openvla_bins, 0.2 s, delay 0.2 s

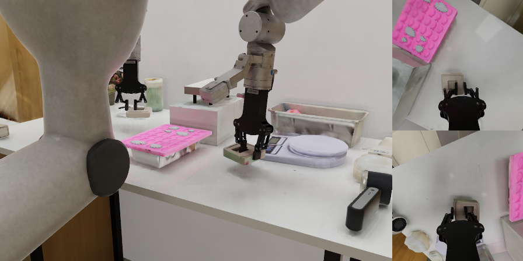R 117 42 813, -7 97 22, -67 -21 72, 31. L -192 -72 1112, 1 100 1, -100 1 0, 18. Camera 325, 0 -96 -28

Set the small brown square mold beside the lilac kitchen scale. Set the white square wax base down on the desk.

131 131 127 128 128 128 19 126 134 130 128 130 128 16
